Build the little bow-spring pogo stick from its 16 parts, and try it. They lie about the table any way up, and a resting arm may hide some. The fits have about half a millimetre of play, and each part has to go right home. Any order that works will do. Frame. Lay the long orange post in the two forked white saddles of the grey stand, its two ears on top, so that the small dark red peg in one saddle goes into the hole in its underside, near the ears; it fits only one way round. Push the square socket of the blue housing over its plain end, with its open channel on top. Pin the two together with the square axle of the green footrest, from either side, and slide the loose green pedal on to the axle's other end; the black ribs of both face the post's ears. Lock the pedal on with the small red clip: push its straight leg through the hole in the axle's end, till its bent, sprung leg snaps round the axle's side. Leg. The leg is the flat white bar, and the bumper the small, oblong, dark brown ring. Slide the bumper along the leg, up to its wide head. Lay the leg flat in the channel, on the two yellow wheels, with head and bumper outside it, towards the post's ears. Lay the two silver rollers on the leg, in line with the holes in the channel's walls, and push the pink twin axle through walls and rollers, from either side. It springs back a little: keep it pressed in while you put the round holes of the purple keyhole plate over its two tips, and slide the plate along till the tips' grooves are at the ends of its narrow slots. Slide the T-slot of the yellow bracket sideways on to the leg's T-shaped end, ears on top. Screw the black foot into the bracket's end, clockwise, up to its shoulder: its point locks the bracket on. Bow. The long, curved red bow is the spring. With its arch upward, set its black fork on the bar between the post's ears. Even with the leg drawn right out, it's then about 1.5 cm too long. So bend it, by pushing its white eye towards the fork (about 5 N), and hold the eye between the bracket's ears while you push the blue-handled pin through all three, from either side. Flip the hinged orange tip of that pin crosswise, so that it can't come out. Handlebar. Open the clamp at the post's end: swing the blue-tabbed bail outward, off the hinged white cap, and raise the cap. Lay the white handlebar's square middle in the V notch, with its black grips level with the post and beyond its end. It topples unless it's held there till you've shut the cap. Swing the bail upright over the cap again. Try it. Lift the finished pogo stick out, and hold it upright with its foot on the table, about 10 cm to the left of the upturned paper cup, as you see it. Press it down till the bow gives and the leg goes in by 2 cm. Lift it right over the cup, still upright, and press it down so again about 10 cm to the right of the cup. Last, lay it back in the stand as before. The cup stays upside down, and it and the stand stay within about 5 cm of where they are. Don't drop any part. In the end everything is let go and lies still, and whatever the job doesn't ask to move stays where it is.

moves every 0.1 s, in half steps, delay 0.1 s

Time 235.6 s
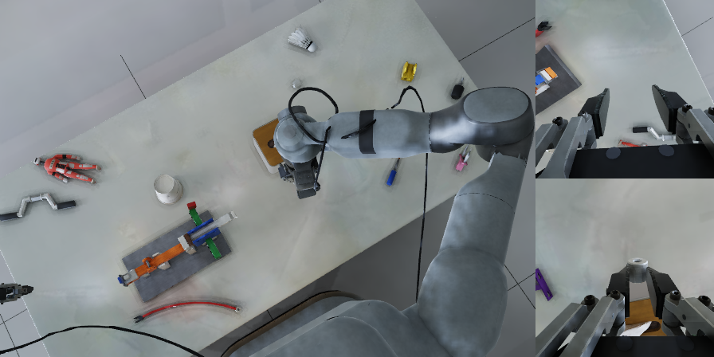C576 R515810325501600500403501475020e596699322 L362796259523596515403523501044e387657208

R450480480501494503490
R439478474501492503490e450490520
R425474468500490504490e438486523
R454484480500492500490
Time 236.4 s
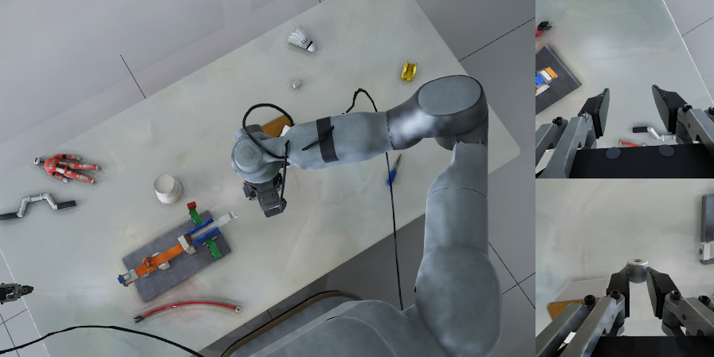C576 R495804313501600501406501465020e577698327 L362796259523596515403523501044e387657208

R450484480501494503490e446470514
R448484480503492499490
R434482465500490500490
R456488481
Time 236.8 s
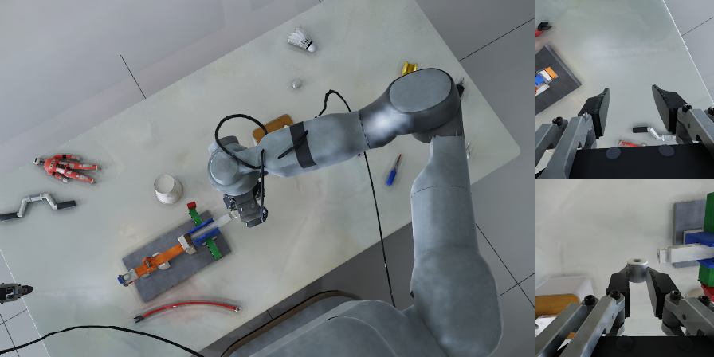C576 R485802307501600500408501460020e565695329 L362796259523596515403523501044e387657208

R451488483501494503490e446476505
R440486476501492503490e431470503
R441488475502490501490
R456492481
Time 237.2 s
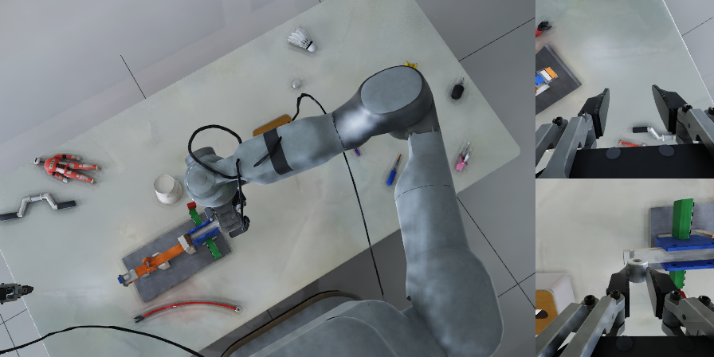C576 R474800302499600500411500455020e554693329 L362796259523596515403523501044e387657208

R467504486501496498490
R472512488e460490496
R478516490e467488496
R486512498502498501490
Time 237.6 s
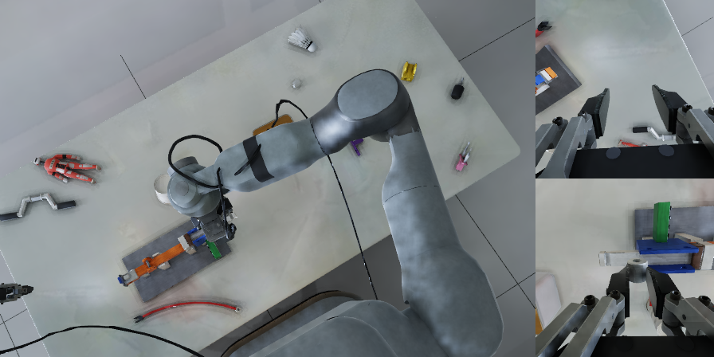C576 R469802299500600500412500453020e546693328 L362796259523596515403523501044e387657208

R486508498
R487508494
R488508493500498500490
R489508495
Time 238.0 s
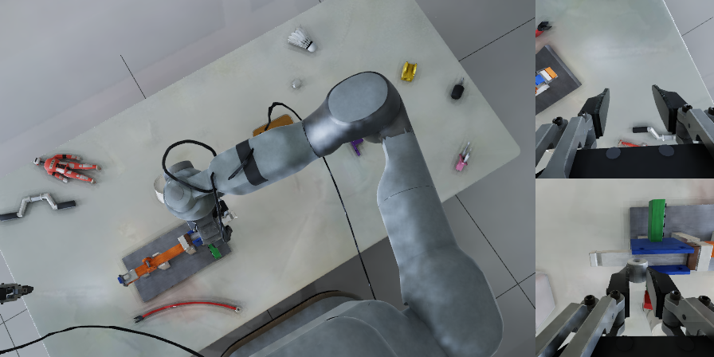C576 R466804298500600501412500452020e543693327 L362796259523596515403523501044e387657208

R489508495
R493506497
R494502498
hold
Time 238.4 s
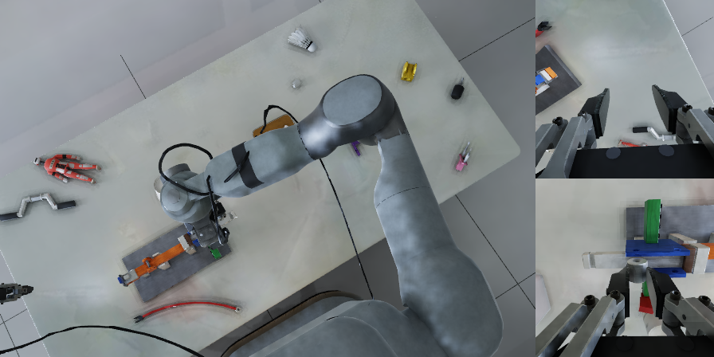C576 R465805298500600501412500452020e541694327 L362796259523596515403523501044e387657208

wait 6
R500500500498498499490
R499502502
R499504502
R500506500496500498490
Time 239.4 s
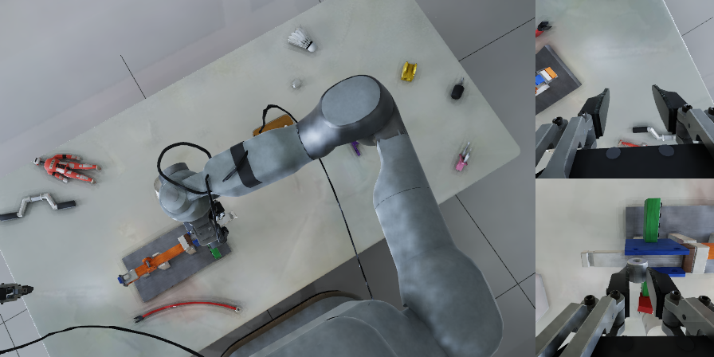C576 R465806298500600500413500451020e541694326 L362796259523596515403523501044e387657208

R503510499
R499512502
R500512500
R503514499
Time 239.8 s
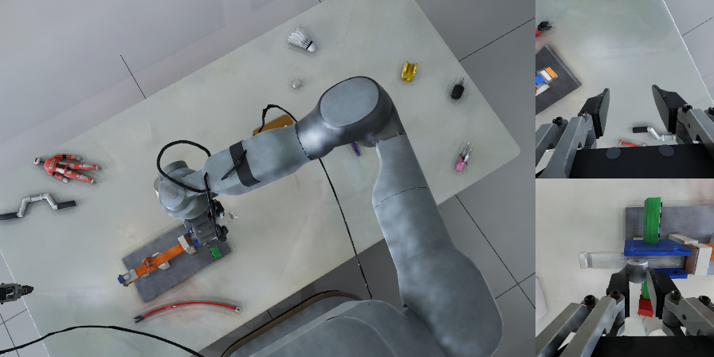C576 R465807298501600499413500451020e541695326 L362796259523596515403523501044e387657208

R503510499
R503504499
hold
hold
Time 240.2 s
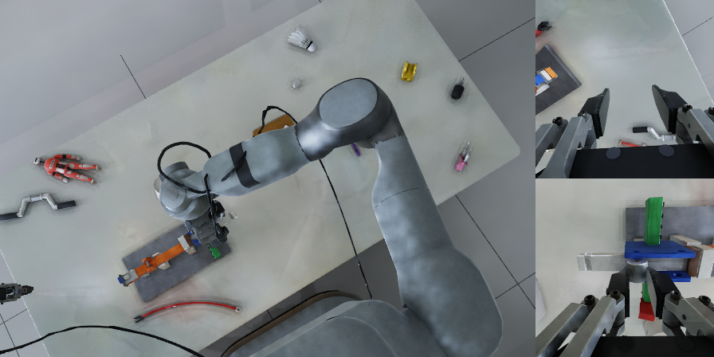C576 R465809298501600499413500451020e540696326 L362796259523596515403523501044e387657208

R500504500
R500508500502500501490
R500512500
R502514496
R501510498
R502506501
